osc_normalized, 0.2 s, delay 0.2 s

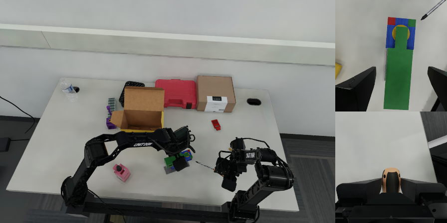R 182 -339 120, -2 0 -100, -94 33 2, 32. L 236 -72 186, 12 -29 -95, -87 -50 4, 61. Camera -138 -41 1136, 55 3 -84, 9 -100 2

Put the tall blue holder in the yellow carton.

[0.000, 0.000, 0.000, 0.000, 0.000, 0.000, 1.00, 0.005, -0.008, -0.009, 0.023, 0.001, -0.022, -0.56]
